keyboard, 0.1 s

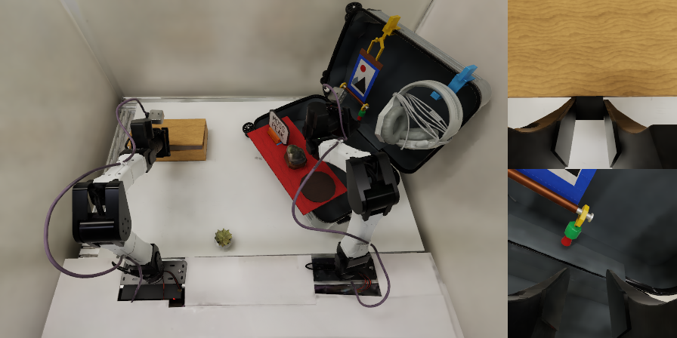R 352 737 640, 84 6 54, 50 -49 -72, 43. L -322 837 598, -3 62 78, 100 0 3, 30. Camera 950, 1 86 52, 100 -2 0

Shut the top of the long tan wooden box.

L> f1 s1 x6
